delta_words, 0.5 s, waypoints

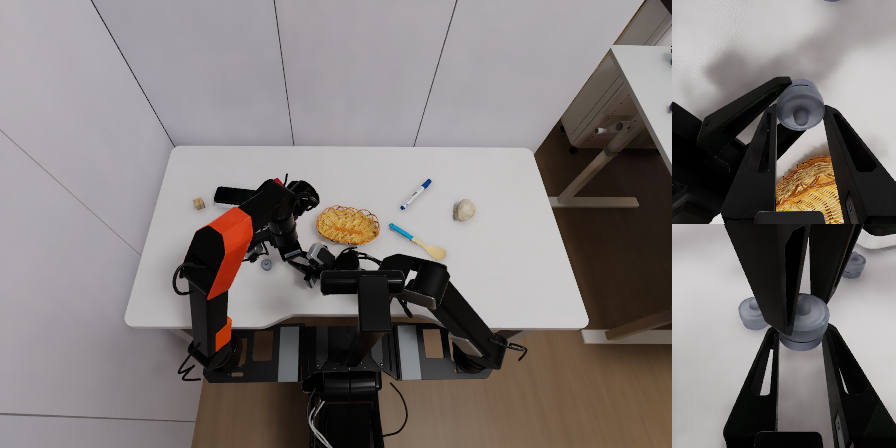R -108 886 398, -89 17 43, 43 0 90, 25. L -115 861 401, 0 100 -1, -41 1 91, 29. Camera 937, 1 87 49, 100 -1 0

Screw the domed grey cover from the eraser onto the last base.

R up 1 tipaway 0 close 25 L down 2 tipaway 0 close 29
